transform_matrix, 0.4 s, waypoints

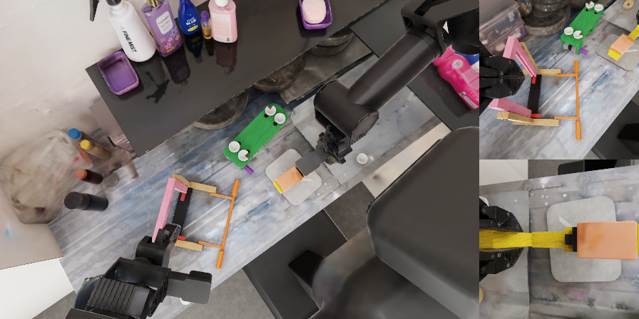R 208 -195 73, -1 -12 -99, 100 0 -1, 24. L 263 298 250, 29 -30 -91, -63 66 -42, 0. Camera 188 155 950, 18 -12 -98, -56 -83 0
right matrix: -0.002 1.000 -0.009 0.208 0.993 0.001 -0.122 -0.195 -0.122 -0.009 -0.993 0.073; gripper: 0.024
left matrix: -0.722 -0.626 0.294 0.263 -0.692 0.656 -0.301 0.298 -0.004 -0.421 -0.907 0.250; gripper: 0.000

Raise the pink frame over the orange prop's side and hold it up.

right matrix: -0.225 0.974 0.029 0.239 0.967 0.227 -0.118 -0.194 -0.121 0.002 -0.993 0.135; gripper: 0.000
left matrix: -0.722 -0.626 0.295 0.263 -0.691 0.656 -0.302 0.298 -0.004 -0.422 -0.907 0.250
